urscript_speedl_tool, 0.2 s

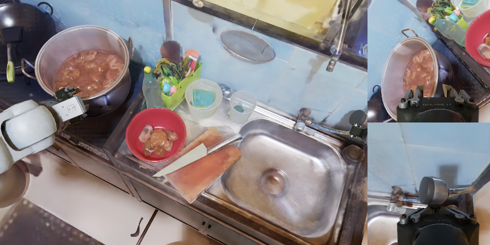R 515 834 381, 19 84 51, 94 -1 -34, 0. L -285 747 442, 5 74 67, 38 61 -70, 41. Camera 1007, 0 90 44, 100 0 0

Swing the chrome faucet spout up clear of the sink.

speedl(in_tool([-0.124, -0.022, -0.039, 0.02, 0.05, 0.04]), a=5) # right
rq_move(255) # right
speedl(in_tool([-0.084, -0.078, -0.011, 0.33, -0.09, -0.61]), a=5) # left
rq_move(154) # left
